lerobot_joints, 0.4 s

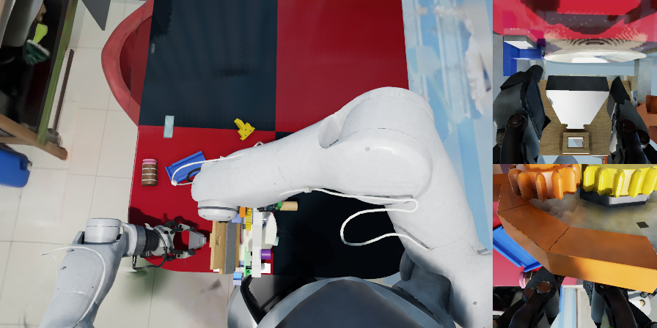R joints 49 -94 -57 -102 -121 -7 -38, 348 -37 166, -1 2 -100, -75 66 2, 13. L joints -5 -73 57 -59 -110 39 -61, 347 100 63, -50 -58 -65, 77 -63 -3, 54. Camera 253 -33 994, 17 -14 -97, -64 -77 0
{"right_j1.pos": 48.5, "right_j2.pos": -93.6, "right_j3.pos": -56.6, "right_j4.pos": -102.0, "right_j5.pos": -121.5, "right_j6.pos": -6.9, "right_j7.pos": -38.3, "right_grip.pos": 11, "left_j1.pos": -5.1, "left_j2.pos": -72.9, "left_j3.pos": 56.8, "left_j4.pos": -59.1, "left_j5.pos": -109.6, "left_j6.pos": 38.5, "left_j7.pos": -61.3, "left_grip.pos": 45}

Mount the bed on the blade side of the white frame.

{"right_j1.pos": 47.3, "right_j2.pos": -95.4, "right_j3.pos": -56.3, "right_j4.pos": -99.5, "right_j5.pos": -120.8, "right_j6.pos": -6.4, "right_j7.pos": -41.4, "right_grip.pos": 0, "left_j1.pos": -7.1, "left_j2.pos": -72.1, "left_j3.pos": 56.6, "left_j4.pos": -62.6, "left_j5.pos": -110.9, "left_j6.pos": 39.0, "left_j7.pos": -57.2, "left_grip.pos": 11}
